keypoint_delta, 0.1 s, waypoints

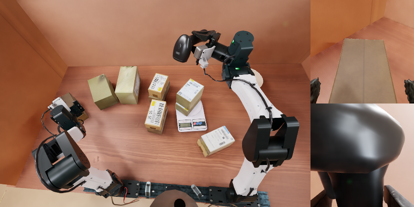R 108 430 529, -80 -7 60, 22 -96 18, 55. L -528 676 387, -59 35 72, 77 0 63, 91. Camera 822, -8 86 50, 100 9 0

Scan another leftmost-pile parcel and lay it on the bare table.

R500500501509462505491537491 L492507511509503503500503500
